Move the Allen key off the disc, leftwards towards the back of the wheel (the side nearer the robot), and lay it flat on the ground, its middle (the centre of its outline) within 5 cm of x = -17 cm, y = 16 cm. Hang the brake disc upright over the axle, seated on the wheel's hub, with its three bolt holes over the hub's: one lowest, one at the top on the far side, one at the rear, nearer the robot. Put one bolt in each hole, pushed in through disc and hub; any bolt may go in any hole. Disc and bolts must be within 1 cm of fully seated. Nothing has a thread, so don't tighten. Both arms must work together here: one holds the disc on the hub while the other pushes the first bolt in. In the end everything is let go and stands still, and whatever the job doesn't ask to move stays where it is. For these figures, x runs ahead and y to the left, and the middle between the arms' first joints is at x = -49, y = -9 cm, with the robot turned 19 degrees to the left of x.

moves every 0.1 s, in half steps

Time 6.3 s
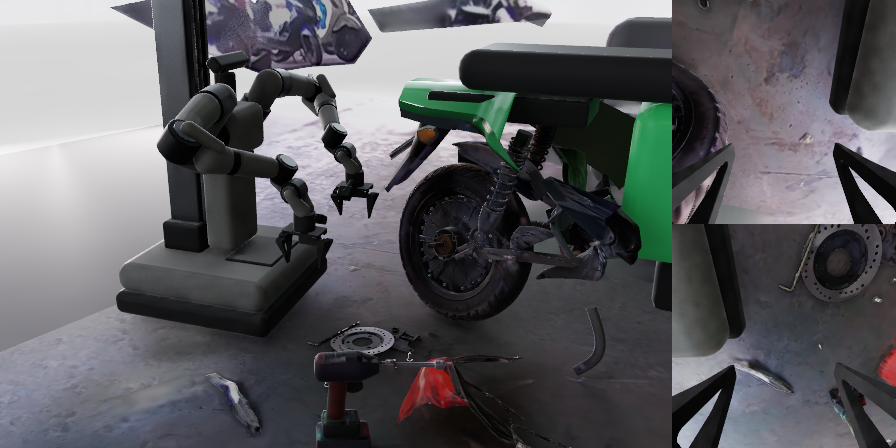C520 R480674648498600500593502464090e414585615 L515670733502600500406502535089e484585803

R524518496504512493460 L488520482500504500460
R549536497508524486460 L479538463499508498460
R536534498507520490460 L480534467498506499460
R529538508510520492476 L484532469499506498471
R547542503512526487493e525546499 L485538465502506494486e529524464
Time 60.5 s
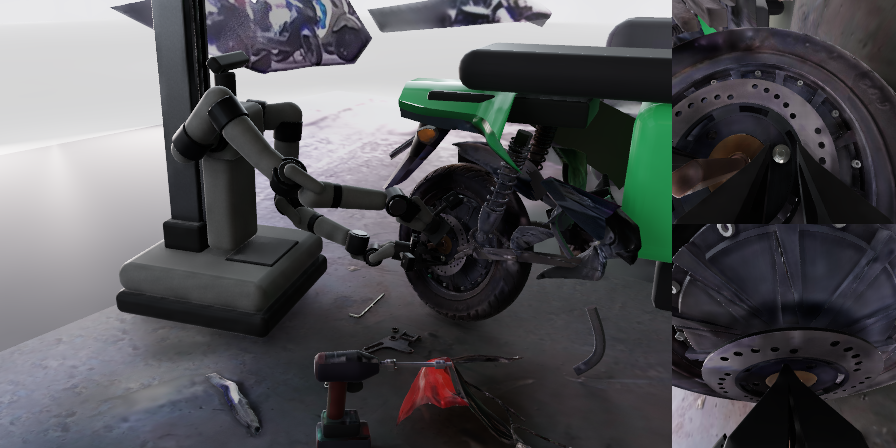C520 R581669695558549566553539425000e470616652 L578689691598517486482598494023e465662747

R459506462 L497496495
R470516458498504506500 L491494489
R482534466498506508500 L484492483
R492528485498504506500 L475486477
R494520492 L469486471
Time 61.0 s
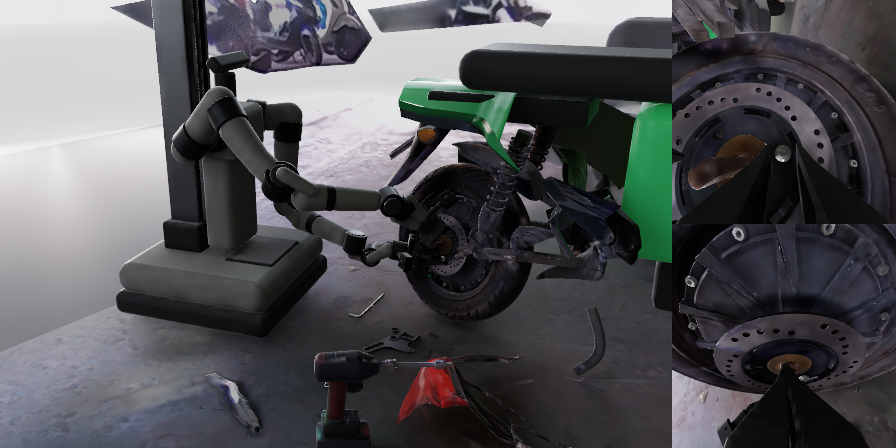C520 R577667691558548565553538424000e466617646 L575689689598516486483598493022e464662747

R494518492 L453484466503502497500
R494518492 L439476465505504495500
R495516495 L446480469504506495500
R475510479499502504530 L458484495508508492500
R454508456498502501530 L462480510511510489500
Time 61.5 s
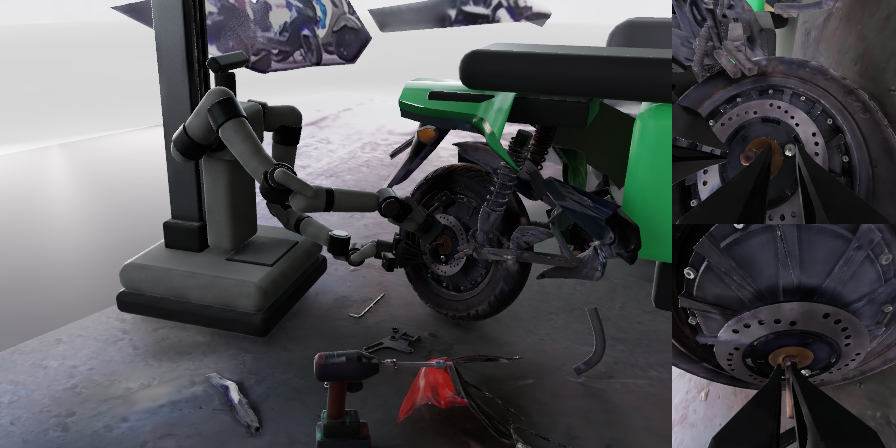C520 R574668690558549565552539424017e464618644 L564684684598512482487599498022e459664750

R446510439496502501523 L460478510514514487500
R457530432491502502505 L458480511514516487500
R465540440490500499500 L458476515516516486500
R466542449490498497500 L458478515517516484500
R468546450490496497500 L460478510514518485500
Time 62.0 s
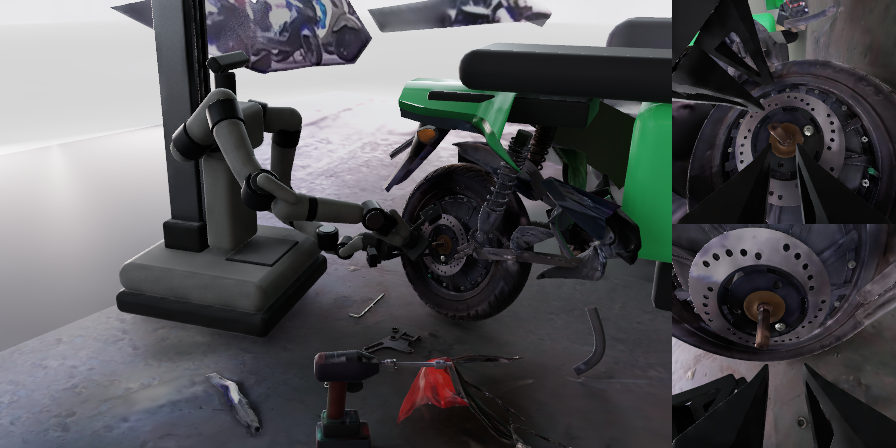C520 R564677675558554561552534421031e455619634 L555679689596504471500599512022e456664765

R473548449488496497500 L460478510514518485500
R474550451488496499500 L458476509514518485500
R481538464492498500500 L470484504509512490500
R480538461492498500500 L473488493509512490518
R478542459490496497500 L468486481512516487518
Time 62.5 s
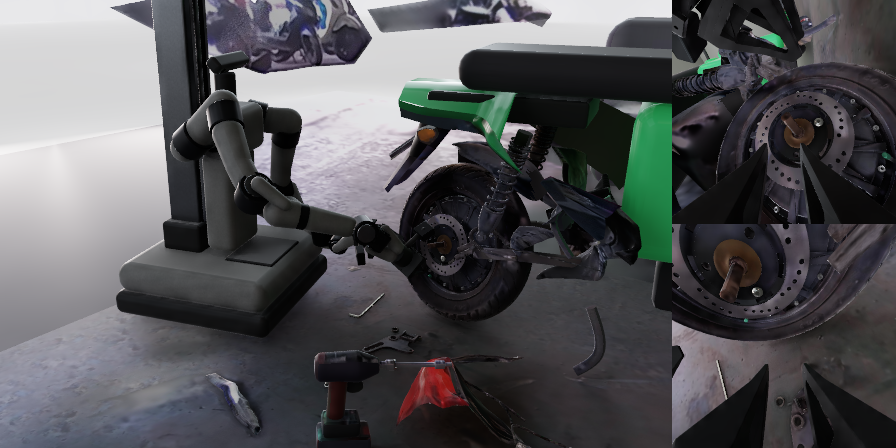C520 R559686666557558558554526420031e451620631 L548676691592499461510597522033e455661776

R471556446488498499500 L465482478513518483511
R476544460492500500500 L475484485508512488500
R479540465494498500500 L476486473508512488500
R480540461490496497500 L472484457511516484500
R474552451488496499500 L470488450513520483500
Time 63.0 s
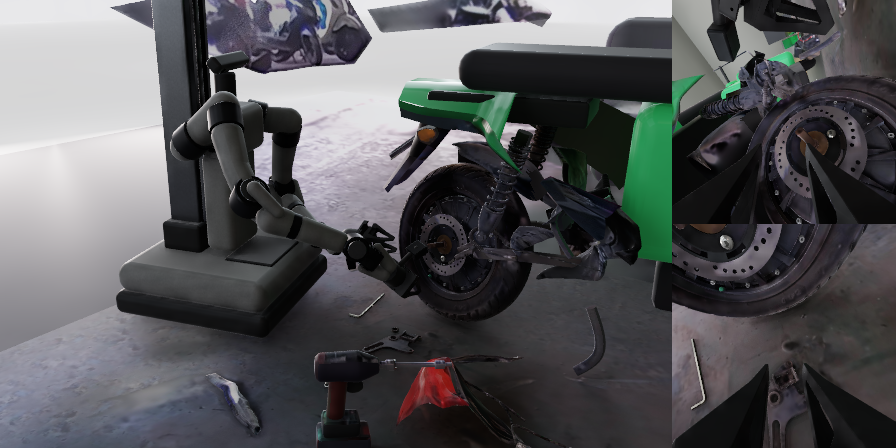C520 R554697655558562553555518419031e449622631 L542675685587494450523593529039e457660778

R479538465492498500500 L480492466509512490500
R479536463492498500500e488518499 L480492466510512488500
R481540457490496497500 L475494456512516487500
R474552453490496497500 L473496449514518485500
R477540469494498500500 L481492464508512488500
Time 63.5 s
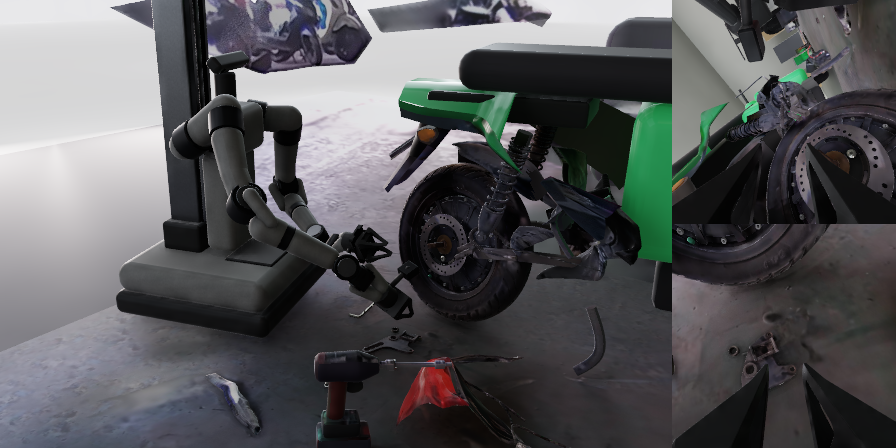C520 R548709645557567548556511418031e447626631 L538675677580492440536587535039e460659777

R481534472494498498500 L481492464508512488500
R482536460490496497500 L473494455512514487500e531486492
R477548450488498499500 L469490446513518485500e540482490
R479540471494498500500 L486486467508510488500
R483536481496496499500 L491490473510508488500
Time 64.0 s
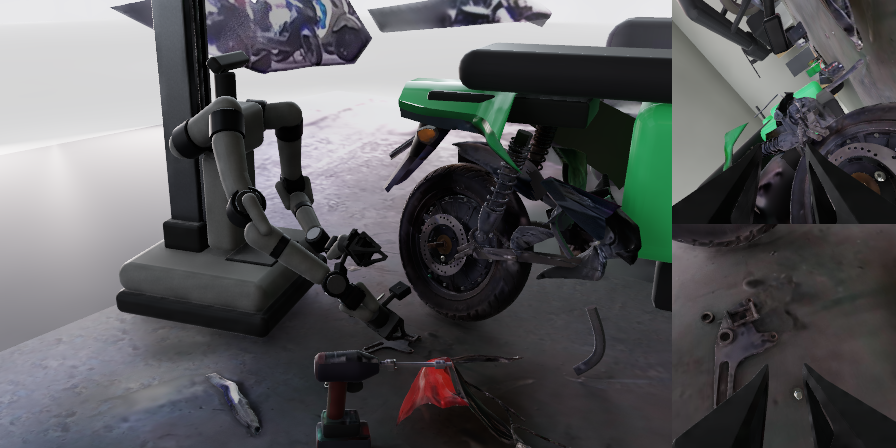C520 R543719634557570543557504418031e447629632 L533675668572490431548579538039e466656775

R486534475493494496500 L478494461512512487500
R482538468492496498500 L476496458511514489500e537480485
R481538478494496500500 L479496463509512490500e541476486
R491520495 L493490479505506491500
R499504510 L497490482504504493500
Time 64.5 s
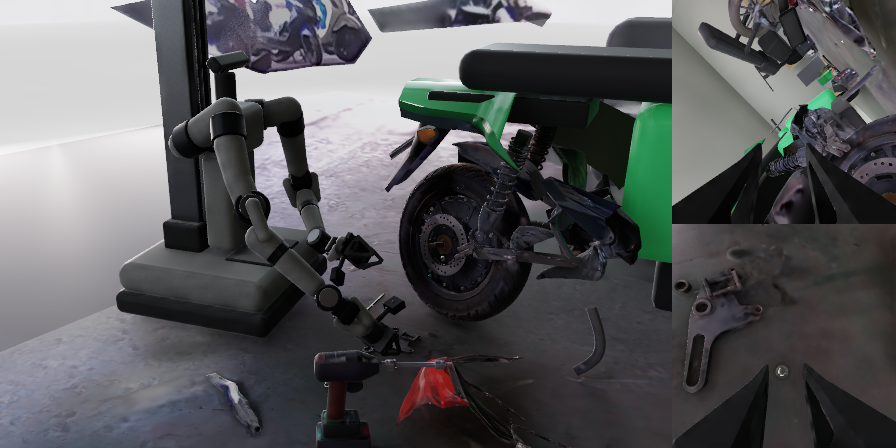C520 R539726627557572539558499418031e449632636 L529675661564491424557572540039e473653773

R504498509 L486494475506508493500
R502498507 L485494473507508491500e531480486
R502498507 L484496475506508493500e533476484
R501498504 L493490481504506495500
L500490485501502496500
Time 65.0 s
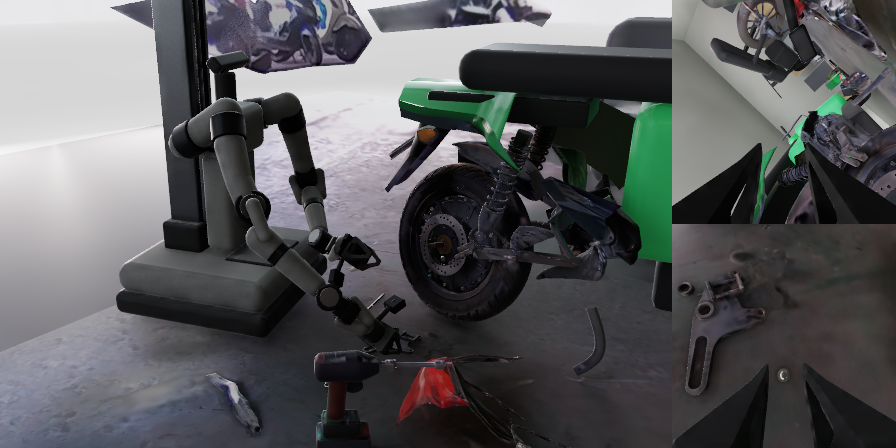C520 R540725628557571540558499419031e449632636 L527674657559491420563567539039e478649771

L494498486501502496500
L489498487503504497500e522482487
L489498487503504497500e528476487
L497490487502504494500
L502492492
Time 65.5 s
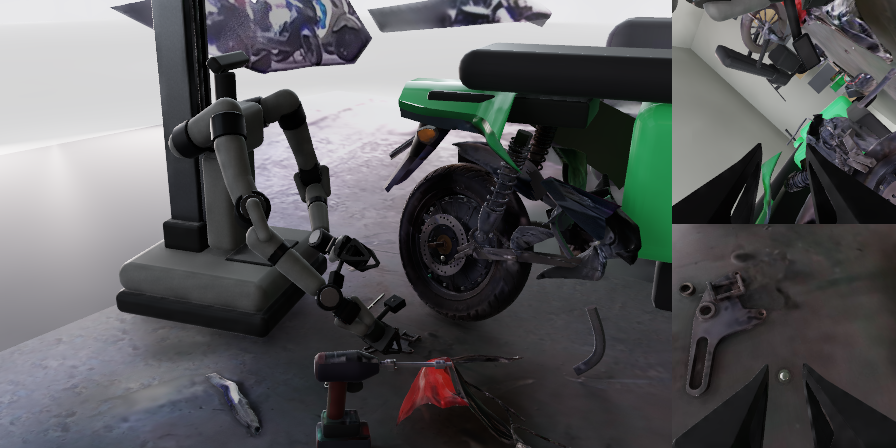C520 R540725628557571541559499419031e449632636 L526674655557491418566564539039e481646769

L494494492
L493496494
L495498495
L495498496
L493498496
L495496496
L497496497
L497498497
hold
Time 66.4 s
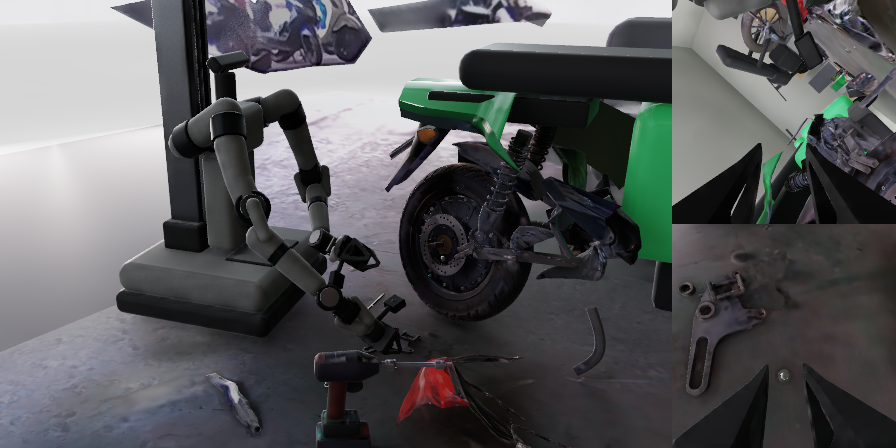C520 R540725628557571541559499419031e450632636 L526674654557491418566564539039e481646769

hold
hold
hold
R499514502
R501526502
R499530510
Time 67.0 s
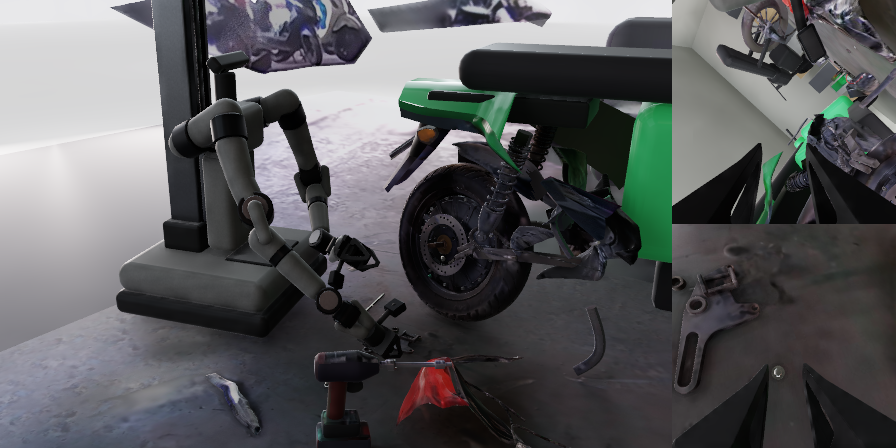C520 R540728627558571540558498419031e451634639 L526674654557491418566564539039e481646769

R499524520
R500518516
R501516504
R501512502
R505508512
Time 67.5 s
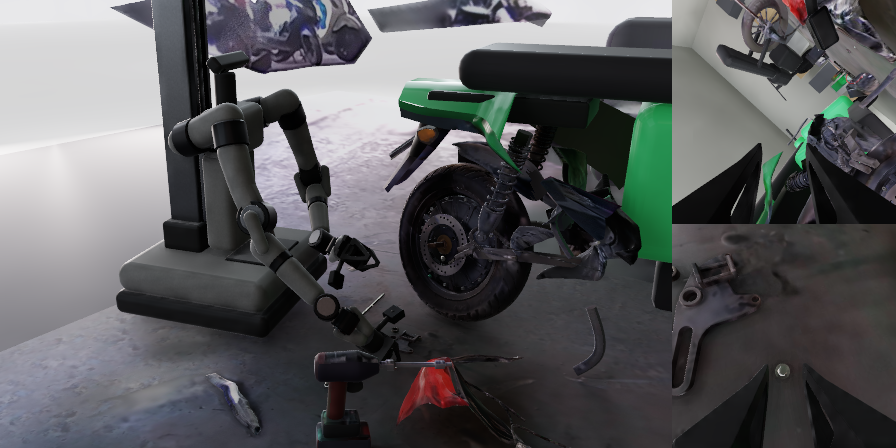C520 R539732627557571540558499419031e451639643 L526674654557491418566564539039e481646769

R505508512
R505508505
R503508503
R504504509501498498470
R508500510501498498470
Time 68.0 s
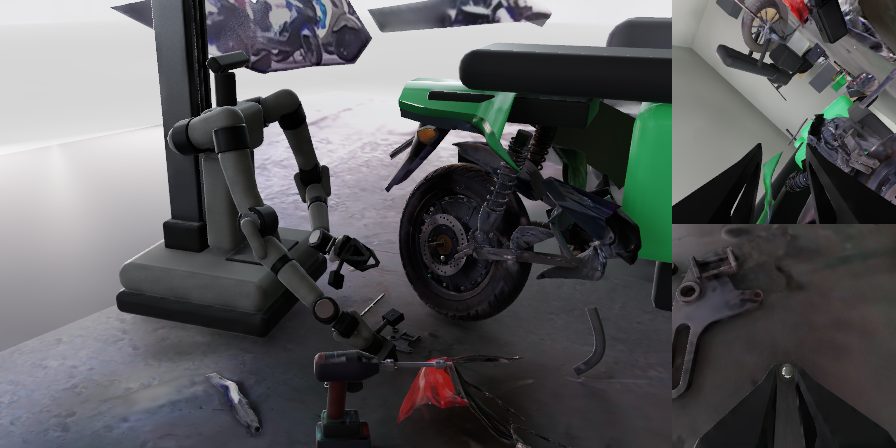C520 R539735629557571541559499419011e451644647 L526674654557491418566564539039e481646769

R507494504501500498485
R506496502500500500495
R503496497500500500494
R504496493498502499494
R504496495
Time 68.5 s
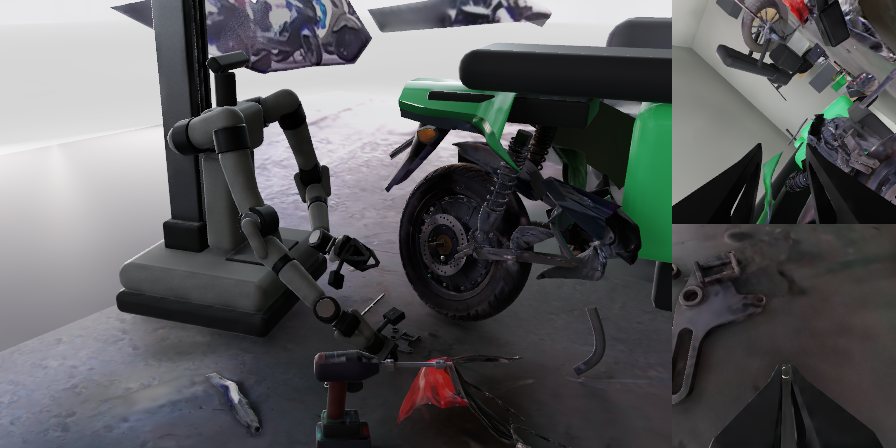C520 R540734630557571542560500420007e452644648 L526674654557491418566564539039e481646769

R502496499
R499498489
R495502488
R502498494e502502507
R503498503e504504509
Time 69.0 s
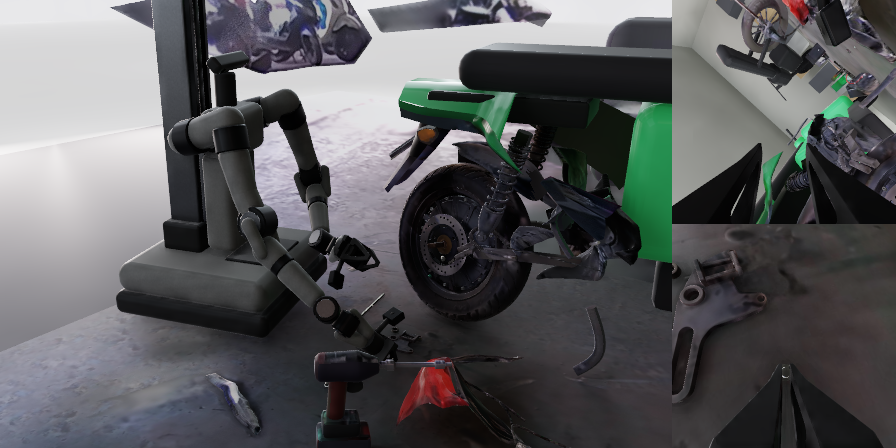C520 R540735629557571541559499419007e451644647 L526674654557491418566564539039e481646769

R501500504
R501500504e504502507
Re504502507
Re504504507
Re504502507
R511472489499500498494
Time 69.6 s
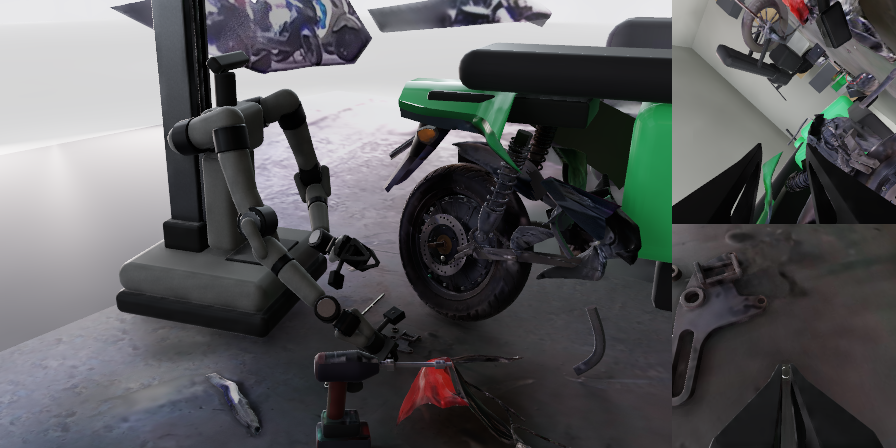C520 R540734631557571542559500419007e450644646 L526674654557491418566564539039e482646769

R499470502501500502494
R491450495500500506494
R486446482500502506494 Le514486495
R487440488501502513495 Le516482494
R489438503503504519495 L506496500
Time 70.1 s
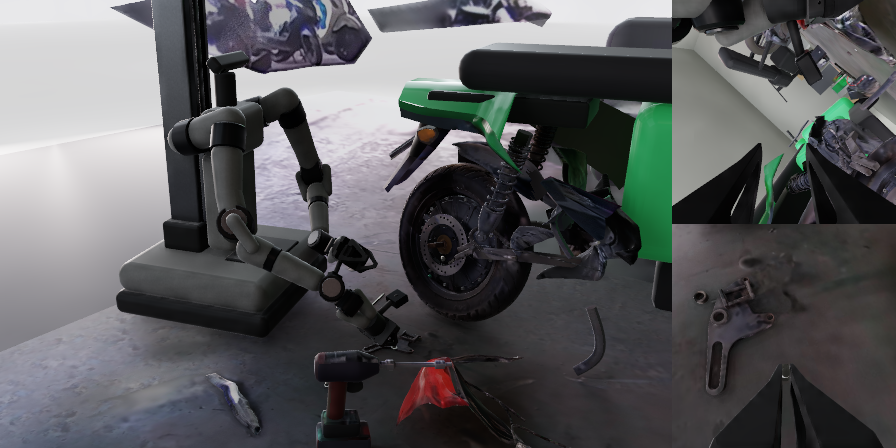C520 R539722631553573542558505419007e439641635 L524675654556491417567564538039e483645768

R496446513504500516495 L508494502
R505436512504500516495
R500430516506502524495
R501440519507500521495 Le514484494
R505436518507500519495 Le514484494
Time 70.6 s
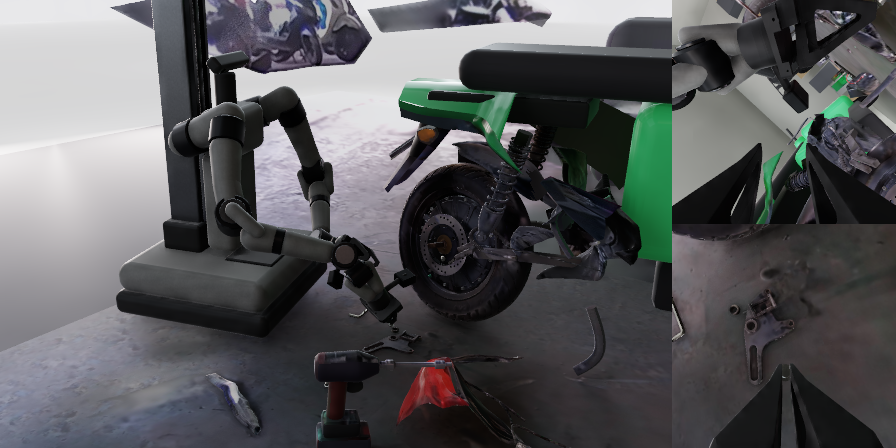C520 R538708636538581545552522418007e439632629 L525674654556491418567564539039e484644767

R497436524508502525494
R502440523507500519494
R508432523508500517494
R501432527510502524494
R506440531510500517494
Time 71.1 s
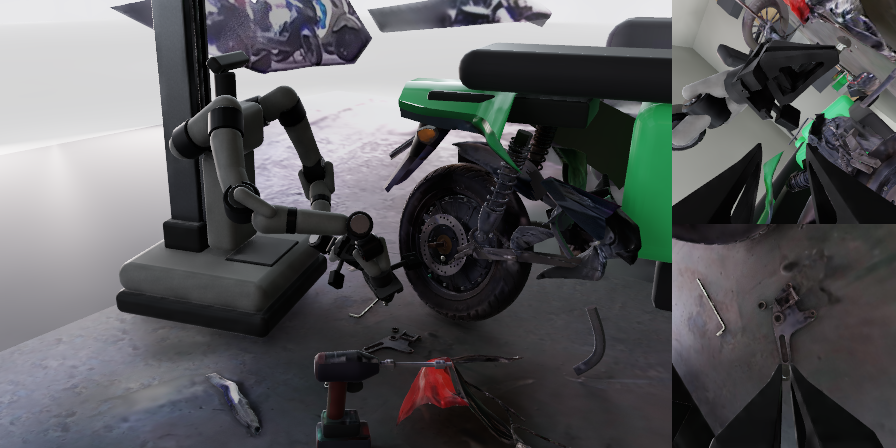C520 R536694640522584549544536418007e446623628 L526674654557490418567564539039e485643767

R513434528510500517494
R498436529510502525494 L496502499e508490494
R503440526507500519494 Le510490494
R511434528508500517494 L509490496
R501440525508502523494 L518486495
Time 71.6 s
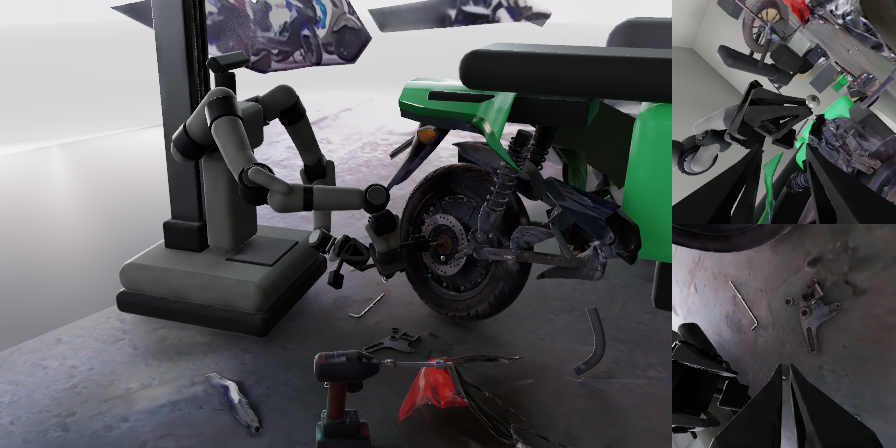C520 R535681645508584554534549420007e454613630 L525674654556491418567564539039e486642766

R506442524507500519494 L518486495
R512458516504498507494 L508490494
R507470512502500507494 L500496494
R499474512503502511494 L501498496
R500474515503500511494 L501496496
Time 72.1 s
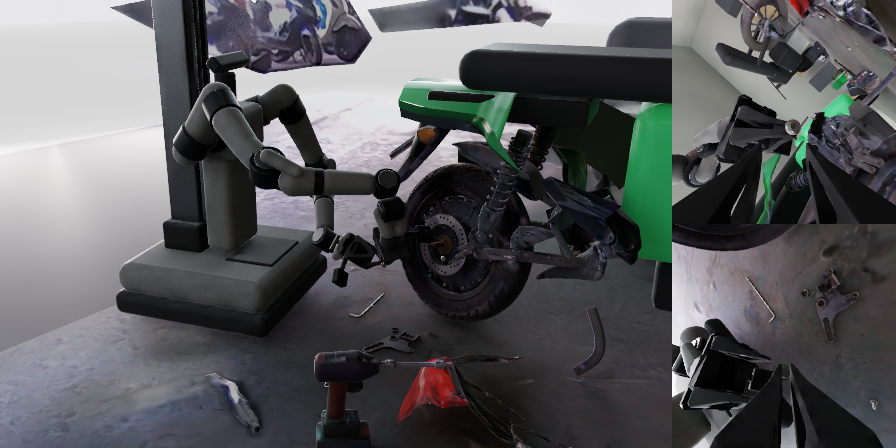C520 R534672649497581558526556422007e460604634 L528672654557490418567563539039e487641766

R506470514502498507494 L501496496
R507474512503500505494 L499498496
R504482509e516466517 L499498498
R502486507501500504494e514466518 L499496498
R507482504 L501498498
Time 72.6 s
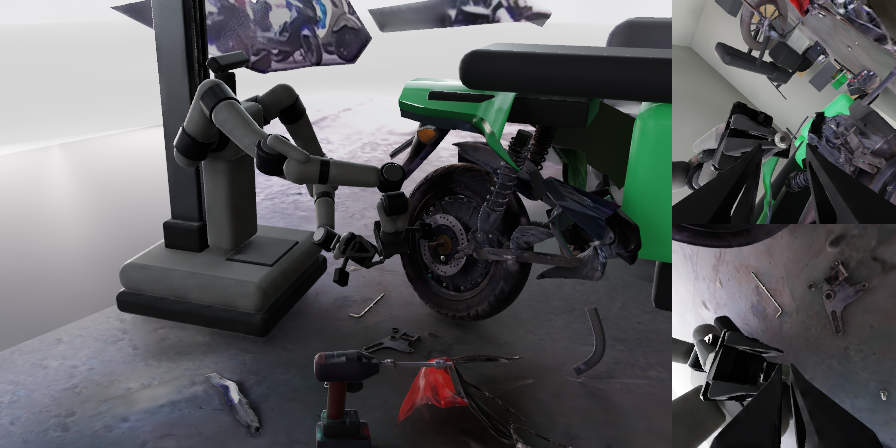C520 R534669650493581558521558422007e464597638 L529671653557490419567564539039e488640766

R509480511502498501494
R505484512503498503494e513478520 L499500498
R506486510e515476521
R508486510
R508490508
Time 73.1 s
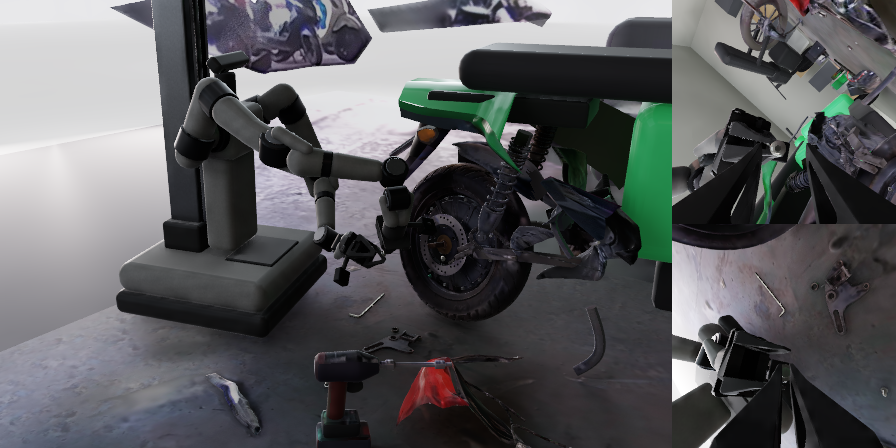C520 R534666650492580559520559422007e466594640 L529671653557491419566564539039e488640766

R504496507
R502498507
R502498507
R503498505
R501498504
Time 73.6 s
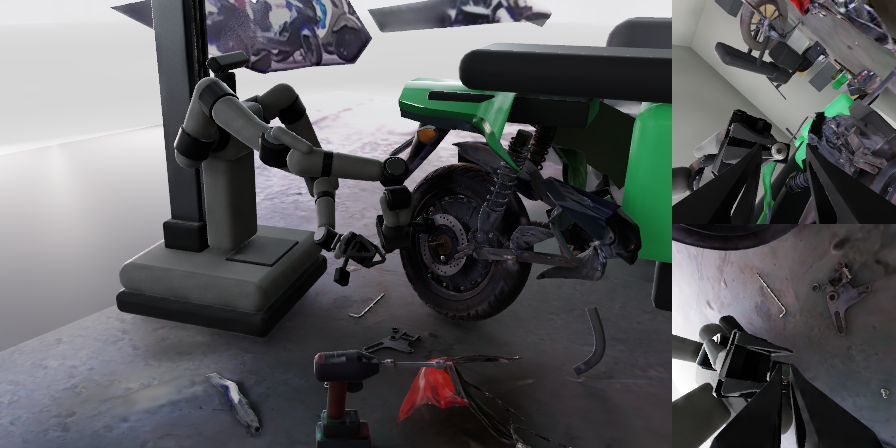C520 R535666651492580559521559422007e466593640 L529671653557491418566564539039e488640766

hold
hold
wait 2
L504492495499500502495
L510486488499500502495
L510482488500500500492
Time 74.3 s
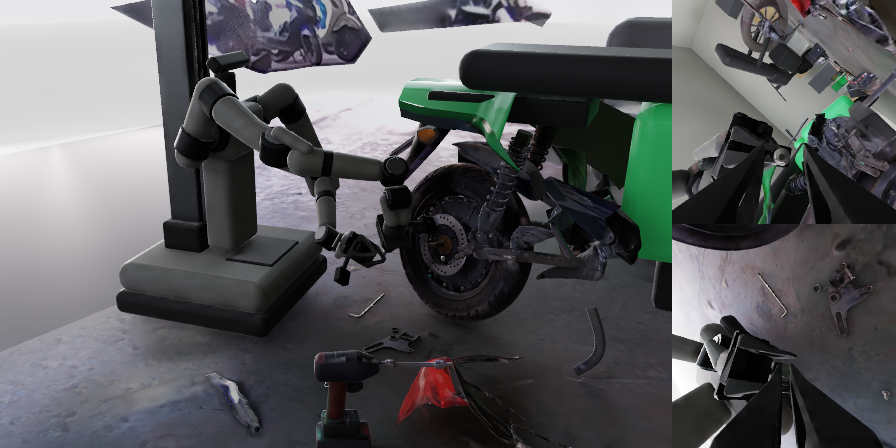C520 R535666652492580560521560423007e466593640 L530670652556491418566564539034e488640765

L510484492500498500493
L509492498500498500492
L504496499500498500492
L502498499500500500492
L502498501500500500492
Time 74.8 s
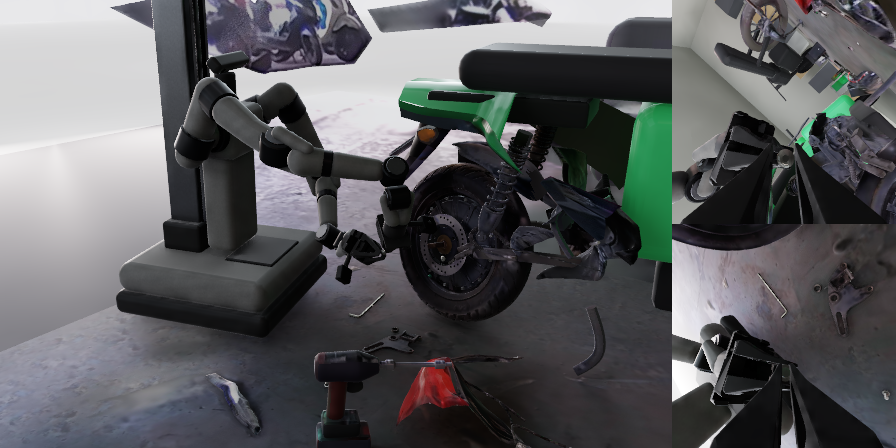C520 R535666652492580560522560423007e466593640 L531669651557492418566564539018e489639765

L502498501500500500492
L502498501499500498493
L500496500499500498494
L502498501500498500495
L502498501500500500495
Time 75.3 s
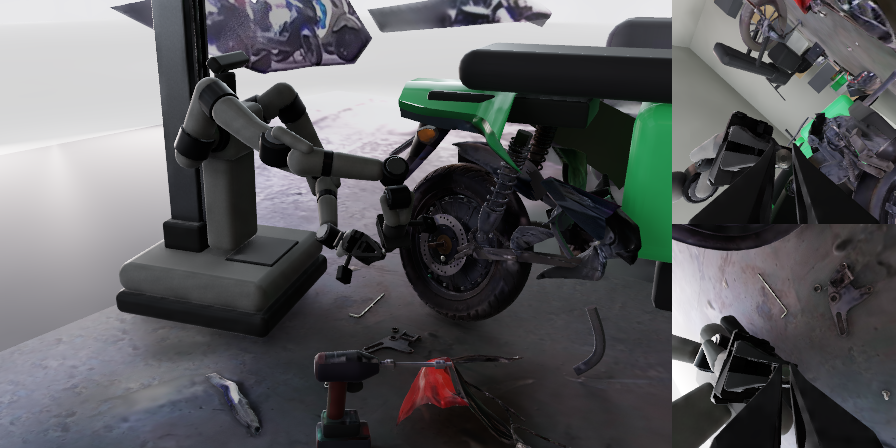C520 R535665652492580560522560423007e466593640 L531669651557492418566564540015e489639765

L500500500500500500506
hold
hold
hold
L500500500500500500514
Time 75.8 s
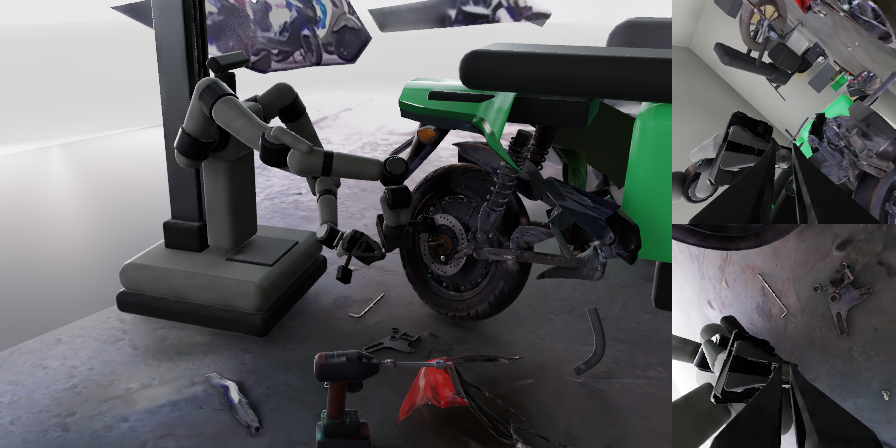C520 R535665652492580560522560423007e466593640 L531669651557492418566564540017e489639765

L502500501500500500509
L500500500500500500504
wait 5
L504496501
L508490502
L506490502500500500495
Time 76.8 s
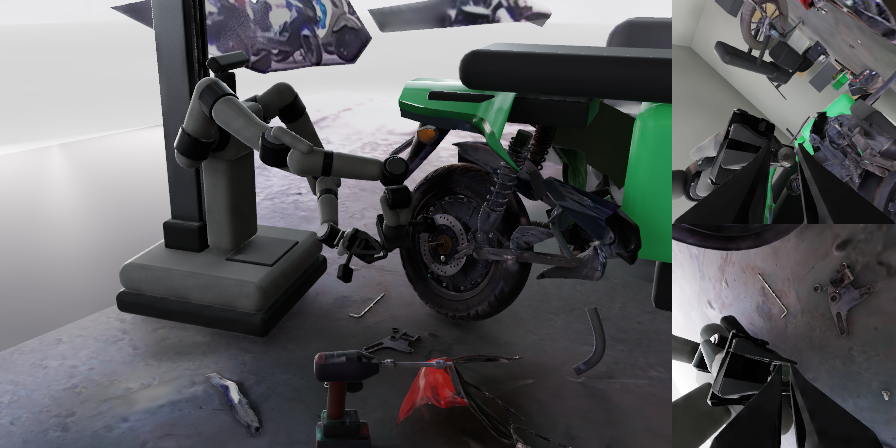C520 R535665652492580560522560423007e466593640 L532667651557491418566564539023e489638765

L503496503500500500495
L501500502500500500492
L500498500500500500492
L500498500500500500493
L500498500500500500494
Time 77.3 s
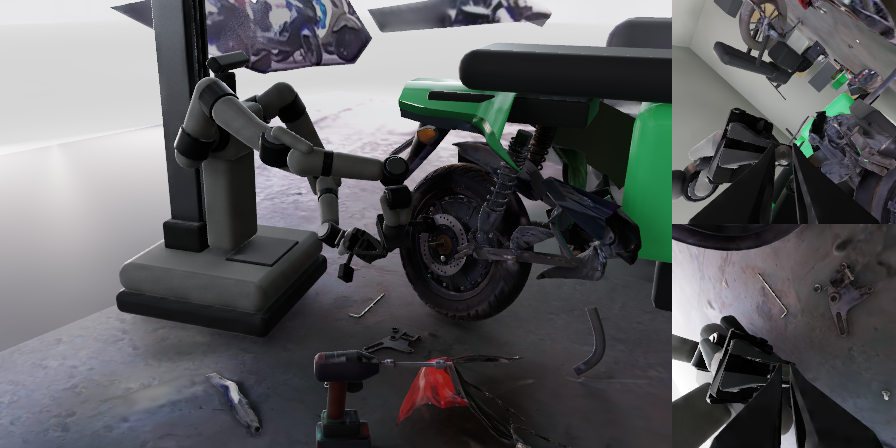C520 R535665652492580560522560423007e466593640 L532668651557491418566564540015e490638765

L500498500500500500495
L498498499498500499495
L499498498498500499506
L500500500
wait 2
R501500498502500501525
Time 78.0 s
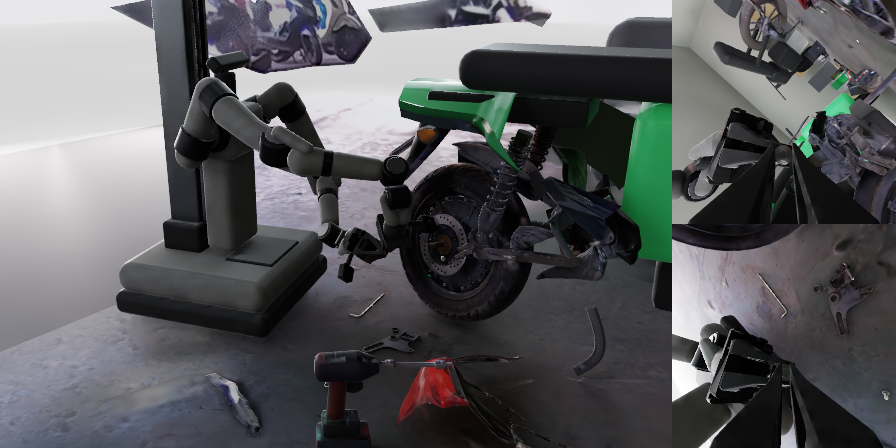C520 R535665652492580560522560423010e466593640 L532668651557491418566564540015e490638765

R501500498502500501525
R501502498500500500519
hold
hold
hold
hold
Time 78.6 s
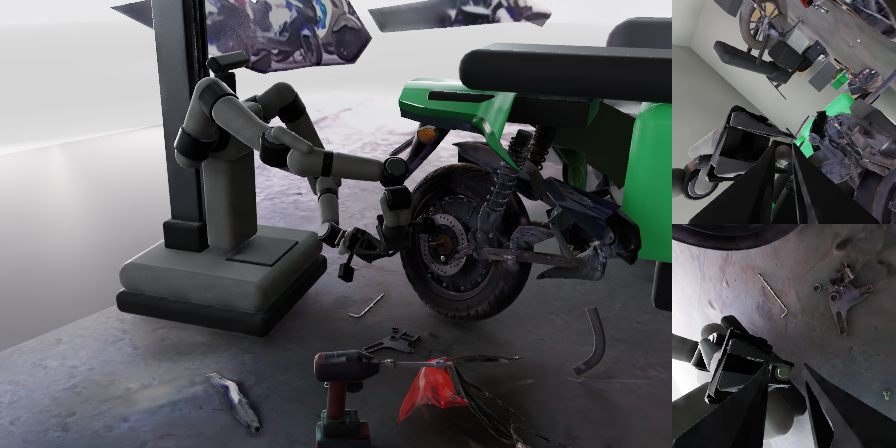C520 R535666651492580560521560423031e466593640 L532667651557491419566564540015e489638765

R509492496 L483516508
R519484493 L465530513
R501506482496502493500 L481526522498492508500
R480532476495504482500 L504520530495486517500
R460552458492506483500 L524506534495480517500
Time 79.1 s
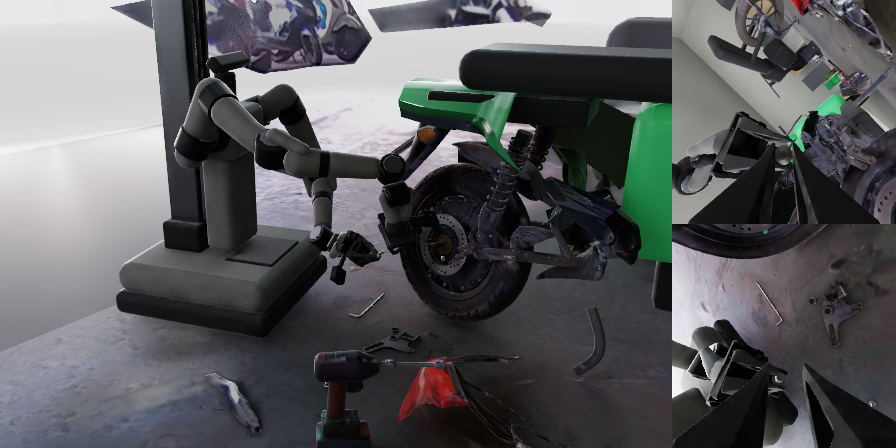C520 R536666651499582557530555422031e462595636 L529671655562492422560569541015e487641767

R443572435491512489500e424536429 L530504533495478517500
R451564445492510485500e425530440 L528504533493480519500
R457554459492504483500 L526506532493480519500
R459554460492504483500 L524512534495480519500
R456558455492506483500 L524510534495478519500
